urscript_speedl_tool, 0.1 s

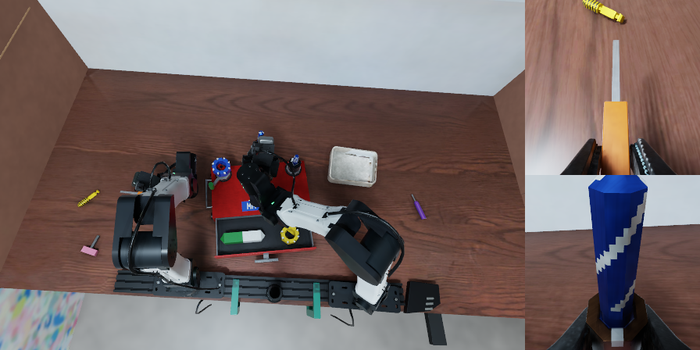R 0 764 406, -3 27 96, 100 10 0, 28. L -343 864 287, -82 57 10, 12 1 99, 14. Camera 931, 1 92 38, 100 -1 0

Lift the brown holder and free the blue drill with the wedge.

speedl(in_tool([0.089, -0.044, 0.064, 0.72, 0.02, 0.05]), a=5) # right
rq_move(255) # right
speedl(in_tool([0.000, 0.000, 0.000, 0.00, 0.00, 0.00]), a=5) # left
rq_move(255) # left
